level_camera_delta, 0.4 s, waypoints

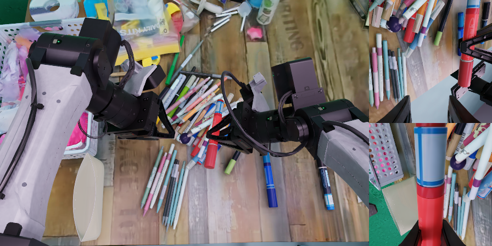R 61 592 169, -77 63 5, 61 76 -21, 16. L -43 553 163, 59 79 -16, 79 -61 -10, 35. Camera 723, 0 95 31, 100 0 0

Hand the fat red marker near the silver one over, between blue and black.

R616526459509480442484 L450457504521487544501
